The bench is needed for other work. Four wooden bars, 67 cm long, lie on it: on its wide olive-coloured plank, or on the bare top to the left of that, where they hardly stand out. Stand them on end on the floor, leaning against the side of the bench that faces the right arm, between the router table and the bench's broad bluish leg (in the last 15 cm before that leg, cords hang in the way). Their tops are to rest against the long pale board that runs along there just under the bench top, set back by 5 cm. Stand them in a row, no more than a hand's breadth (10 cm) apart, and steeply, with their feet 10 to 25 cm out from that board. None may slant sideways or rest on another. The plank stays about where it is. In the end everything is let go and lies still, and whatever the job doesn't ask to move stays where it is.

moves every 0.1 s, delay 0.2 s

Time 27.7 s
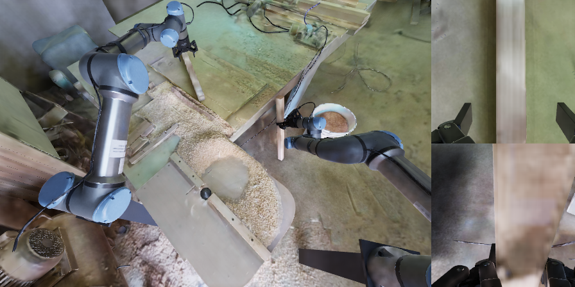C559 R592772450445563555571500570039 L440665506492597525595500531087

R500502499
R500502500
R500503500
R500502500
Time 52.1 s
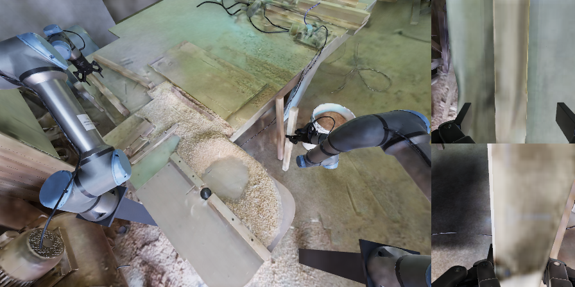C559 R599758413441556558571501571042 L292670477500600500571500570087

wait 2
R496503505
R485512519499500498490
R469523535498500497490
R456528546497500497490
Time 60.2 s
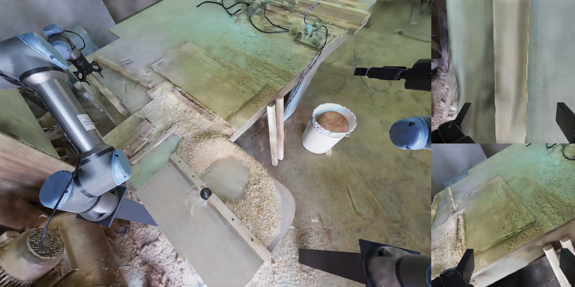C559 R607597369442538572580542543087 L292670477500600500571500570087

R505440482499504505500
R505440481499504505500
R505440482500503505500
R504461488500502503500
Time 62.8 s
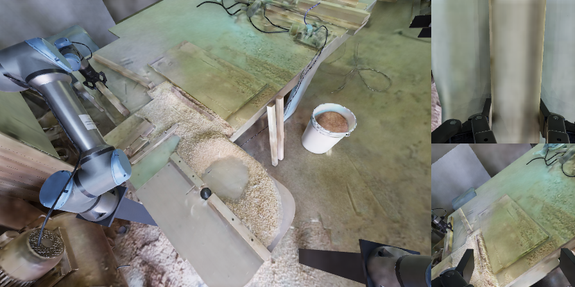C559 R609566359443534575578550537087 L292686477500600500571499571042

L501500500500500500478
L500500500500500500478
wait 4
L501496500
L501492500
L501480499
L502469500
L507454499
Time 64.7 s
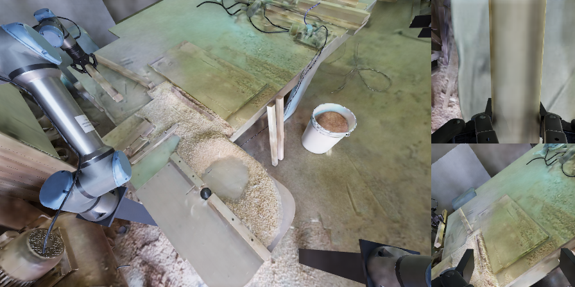C559 R609566359443534575578550537087 L304649472501600500571500571042

L524446492
L523445492
L523445492
L515464496
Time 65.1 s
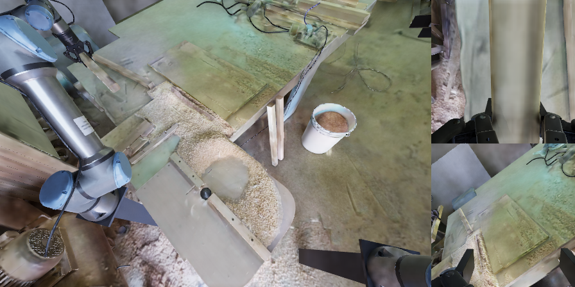C559 R609566359443534575578550537087 L313630469501600500571500571042

L507483498
L500498500
hold
hold
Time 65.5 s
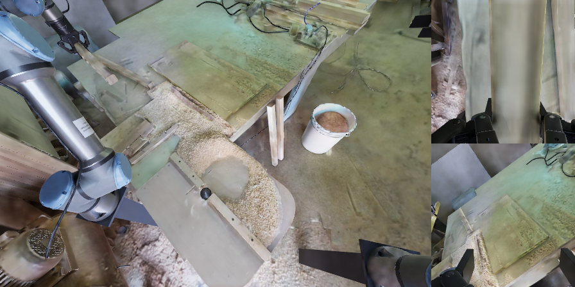C559 R609566359443534575578550537087 L316621468500600500571499571042

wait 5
L505500503500501500490
L519500512502505501490
L542501524505510502490
L567503536507515503490
L591504542509518503490
L615502546512523503490
L638500544514526503490
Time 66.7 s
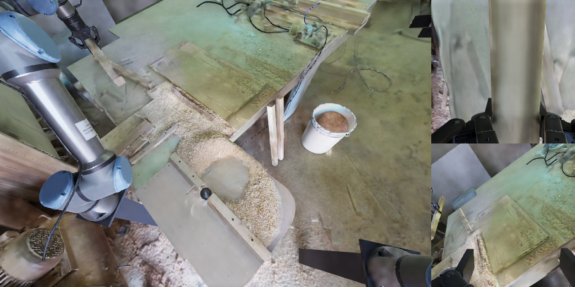C559 R609566359443534575578550537087 L333621477498600507580497560042

L661500536515530503490
L609500520510519502490
L620497511512521501490
L646496501514525500490
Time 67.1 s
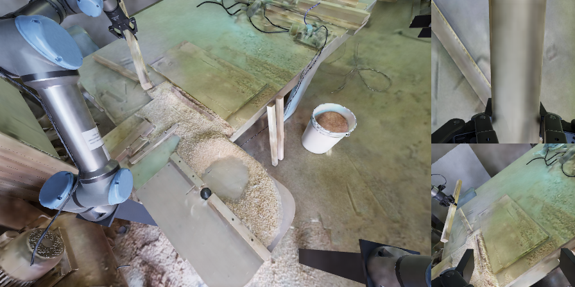C559 R609566359443534575578550537087 L383620492499597525595493531042

L632497499512523500490
L635496485512523500490
L657493467514526499490
L641494468512523499490
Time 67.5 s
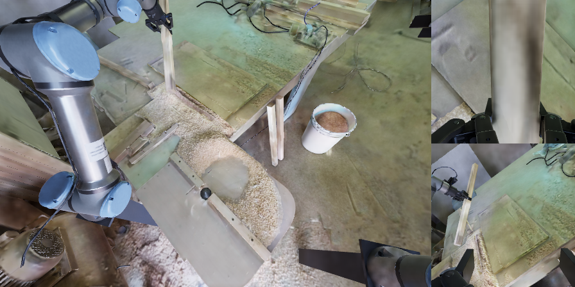C559 R609566359443534575578550537087 L428618492508592539599490503042

L636493454512523497490
L651489433514526496490
L636491437512523496490
L625490425512522496490
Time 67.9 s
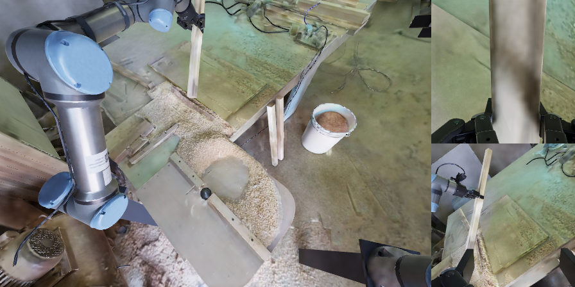C559 R609566359443534575578550537087 L490613474527582551593490465042

L630488406513524495490
L617490413511522496490
L598490410510520495490
L598488395511521494490
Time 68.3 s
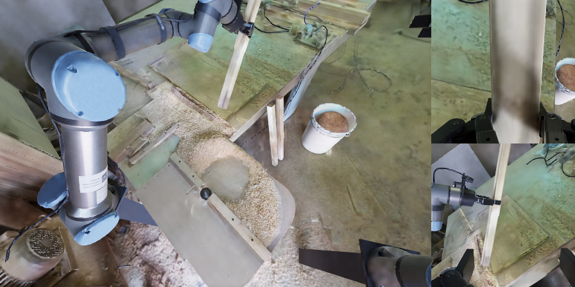C559 R609566359443534575578550537087 L531608447545572552581492442042

L588490404509519494490
L570492409507516495490
L564491403508516494490
L557492412507515495490
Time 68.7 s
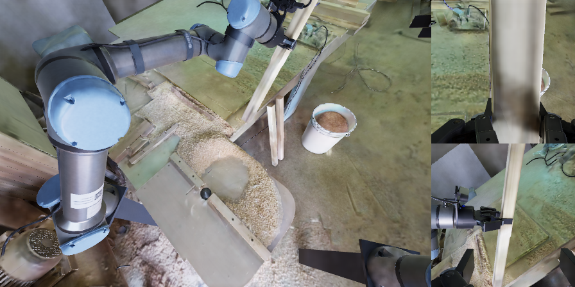C559 R609566359443534575578550537087 L563603414562562548564495424042

L542494425505512495490
L536494431504511496490
L540493418505513495490
L523497451503508497490
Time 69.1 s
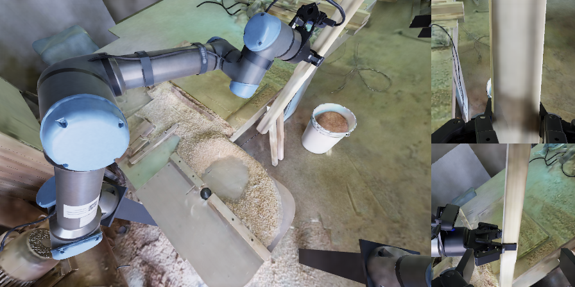C559 R609566359443534575578550537087 L584599379575553540548498412042

L510499479502503498490
L503503494
L501503499
L501503499
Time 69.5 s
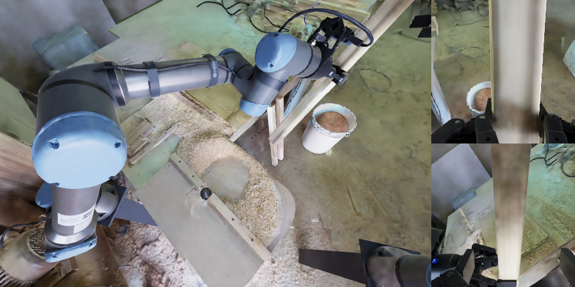C559 R609566359443534575578550537087 L589597367579549537543500410042

L501502499
L501502499
L501502499
L501502499
L501502499
L501502500
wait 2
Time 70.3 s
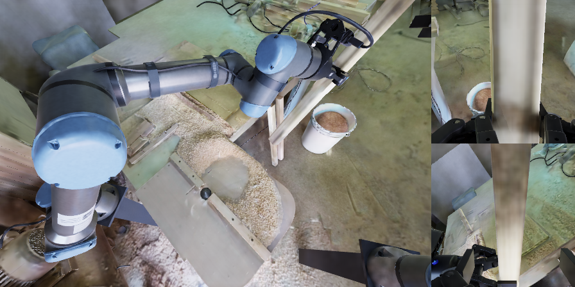C559 R609566359443534575578550537087 L589598367579550537542500409042

hold
R488507518
R464520549
R452527560
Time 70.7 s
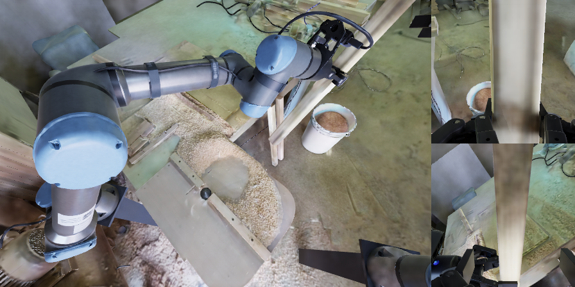C559 R609566360443534575578550537087 L589599367578550537542500409042

R467519538
R490506511
hold
hold
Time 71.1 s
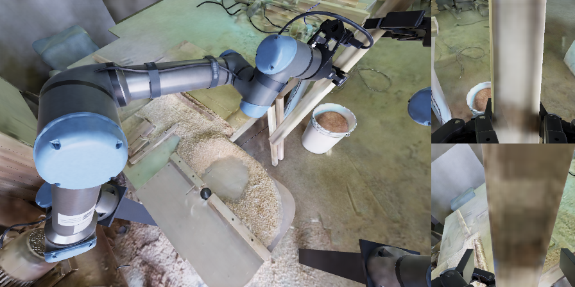C559 R597573375443534575578550537087 L589598367579550537542500409042

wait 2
R500501500500500500460
R500501500500500500460
R500501501500500500460
R500501501499500500460
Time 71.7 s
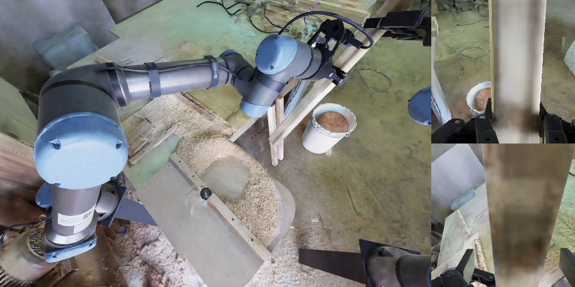C559 R597572375443534575578550537079 L589598367579550537542500409042

R500501501499500500463
R499501501500500500473
R500500500500500500480
R500500500500500500480
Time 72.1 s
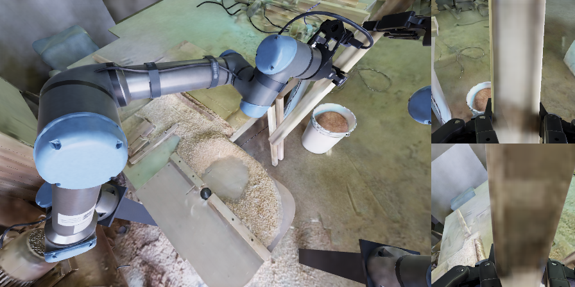C559 R597573375443534575578550537039 L589598367579550537542500409042

R500501500500500500480
hold
hold
L500500499499500500540
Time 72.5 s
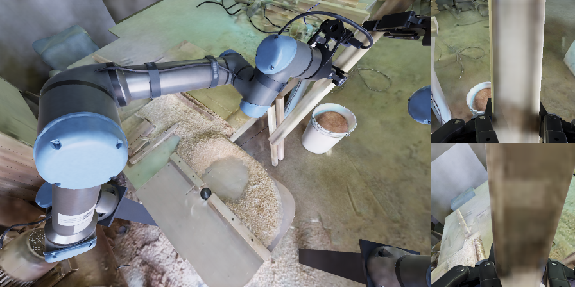C559 R597573376443534575578550537039 L589598367579550537542500409042

L499500499499500500540
L499500499500500500540
L499499500500500501537
L496497499500500501524
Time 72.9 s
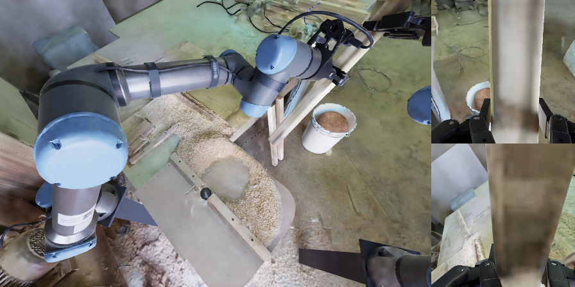C559 R597573376443534575578550537039 L589598367579550537542499409057

L494495497500500500511
L486487493
L481482491
L474474488
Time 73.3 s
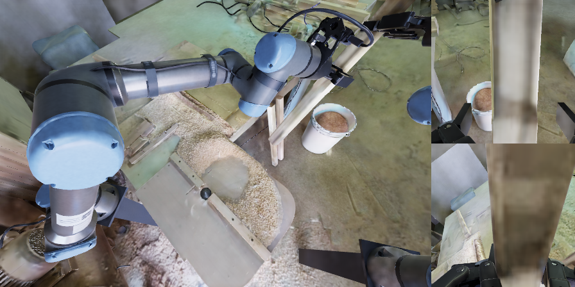C559 R597573376443534575578550537039 L587596366579549537542500409087

L471472487
L480482491
L491493496
hold
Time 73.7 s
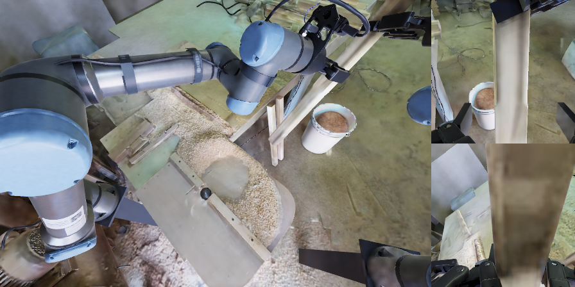C559 R597573376443534575578550537039 L578587362579549537542500409087

L499502500
L499502500
L499502500
L499502500
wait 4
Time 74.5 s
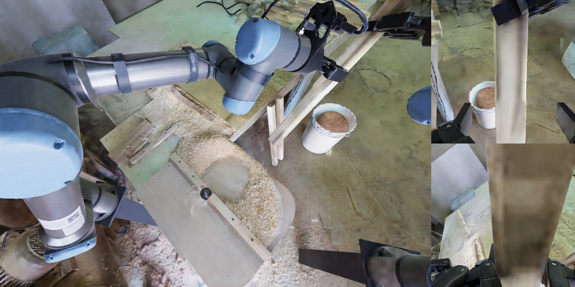C559 R597573376443534575578550537039 L578587362579549537542500409087

L498502509499499501500
L493508534497495502500
L482517571495488503500
L468529610493481504500
L449538641491475505500
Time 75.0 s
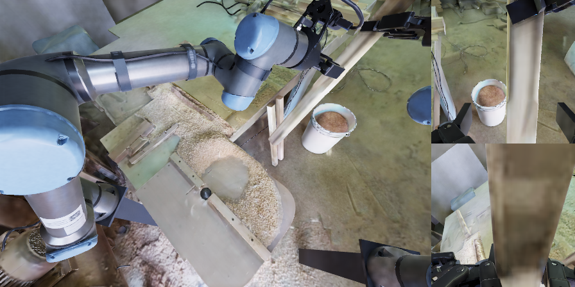C559 R597573376443534575578550537039 L575589373575552540548498412087

L462527598493483504500
L446532611492480504500
L419541637489474504500
L427535621491477503500
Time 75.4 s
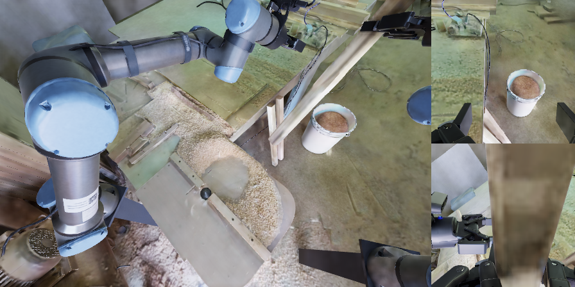C559 R597573376443534575578550537039 L561599410562560551567494426087

L408539620490475503500
L375547635489469504500
L387541619490472503500
L373543608490472502500
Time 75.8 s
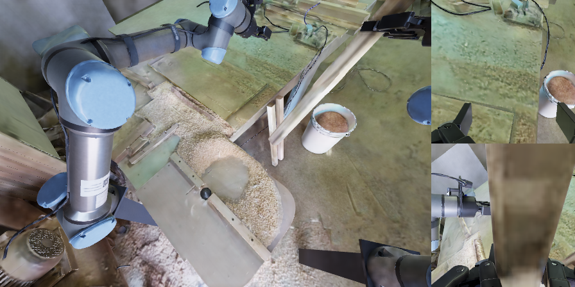C559 R597573376443534575578550537039 L523616464537571560590489457087

L339550610488467501500
L355543597490471501500
L349543576489472501500
L321549569488468501500
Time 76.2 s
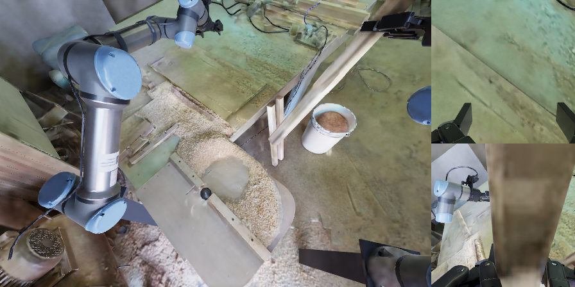C559 R597573376443534575578550537039 L469632504512580559599488497087

L340542560490471501500
L346541538491473500500
L329543526490470500500
L348538522492474500500
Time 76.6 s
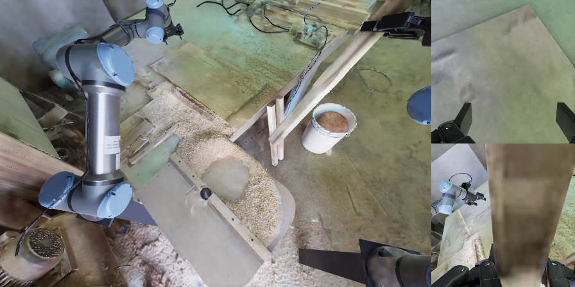C559 R597573376443534575578550537039 L421644522495586551596490527087

L363535506493476500500
L360536495492476499500
L376530495493479499500
L399525488494483499500
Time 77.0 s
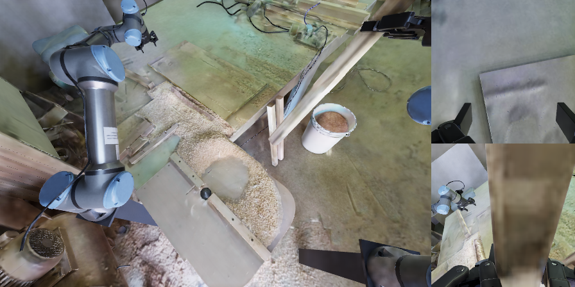C559 R597573376443534575578550537039 L367658528480591537582494557087

L407524484495484499500
L394526480495481499500
L437517485497489500500
L474508493498495500500
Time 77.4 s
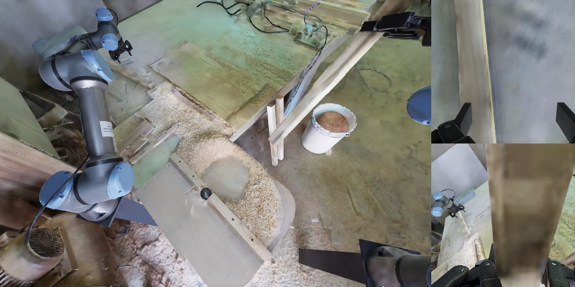C559 R597573376443534575578550537039 L324667523474594524565498576087

L493504498
L500503500
L500503500
L500502501
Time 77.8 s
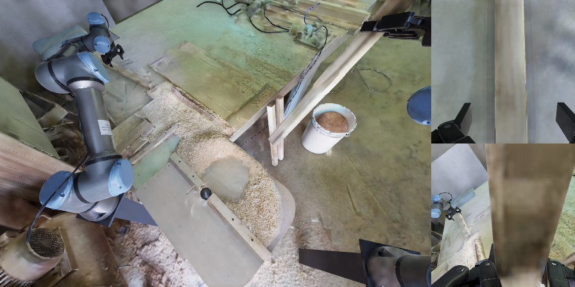C559 R597573376443534575578550537039 L313670521473594520559500581087

L500502501
L500502500
L500503500
L500503500
hold
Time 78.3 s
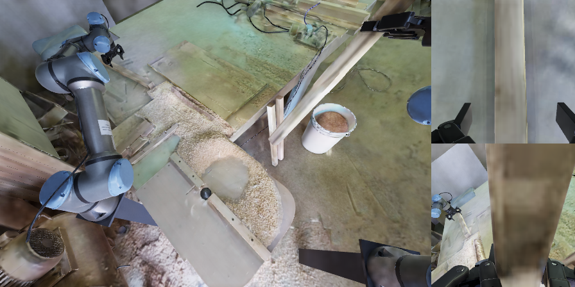C559 R597573376443534575578550537039 L313670521473594520559500581087

hold
R500502502
R498507508
R496514517500499498490
R493522526501498496490
R491530535502497495490
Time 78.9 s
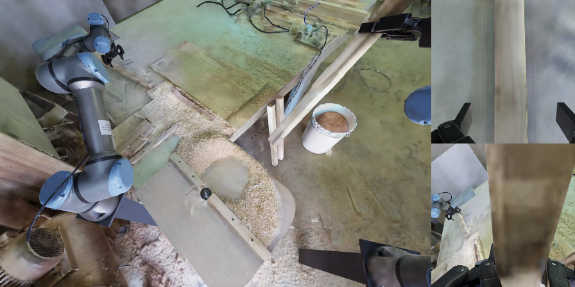C559 R596575378443534575579550537039 L313670521473594520559500581087

R488541541502497494490
R487550546502496494490
R486561549502496493490
R486572550502495492490
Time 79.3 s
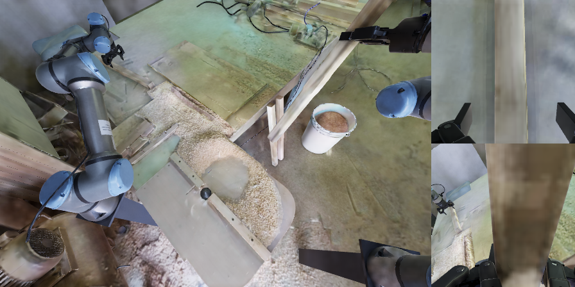C559 R592590392443537573581543541039 L313670521473594520559500581087

R486583549502495491490
R485593546502494491490
R485602542502494491490
R486611535502494491490
